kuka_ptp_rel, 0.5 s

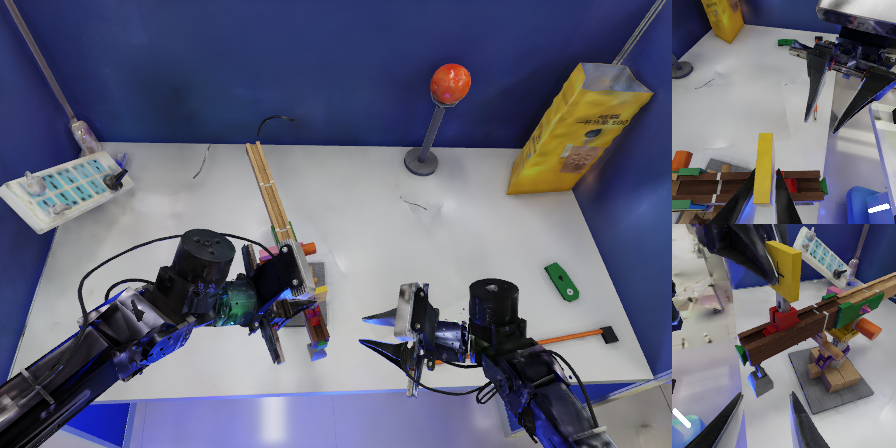R joints 13 55 35 -17 -57 -35, 223 -107 203, 24 91 -34, 97 -25 0, 30. L joints -42 75 65 -23 26 21, 257 -15 255, 26 -82 -51, -96 -28 -3, 8. Camera -2 9 853, 54 -10 -84, -6 -99 8

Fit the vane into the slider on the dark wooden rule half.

R: GRIP(31.0)
L: PTP_REL {A1 0.18, A2 0.01, A3 -1.81, A4 2.04, A5 0.38, A6 -0.14}
L: GRIP(0.0)
